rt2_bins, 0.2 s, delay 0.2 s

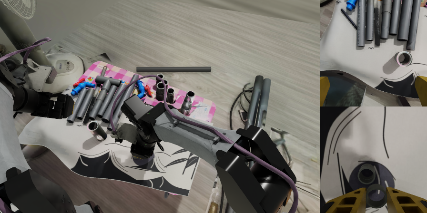R 246 130 54, 4 28 -96, 99 -13 0, 21. L 276 378 224, 46 1 -89, -2 -100 -1, 94. Camera -11 32 701, 56 7 -83, 12 -99 0

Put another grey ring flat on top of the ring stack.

0 127 129 124 129 129 128 227 128 128 128 128 128 128 0
